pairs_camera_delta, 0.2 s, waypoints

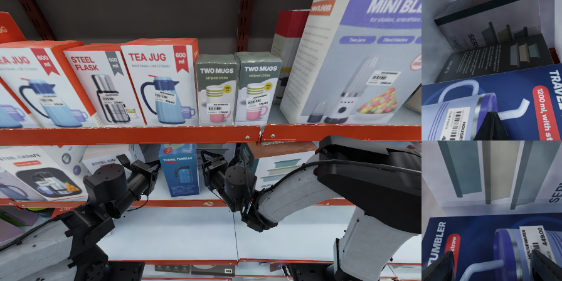R -21 67 536, -51 -53 68, 1 79 62, 59. L -179 78 524, 29 -45 85, 29 -80 -52, 0. Camera 883, -1 -77 -64

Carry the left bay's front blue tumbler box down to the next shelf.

R: position x=-12 y=-9 z=+14 rotation rx=+0.8 ry=-4.0 rz=-3.8 grip=+1 | L: position x=-1 y=-7 z=+1 rotation rx=+0.5 ry=+1.5 rz=-6.4
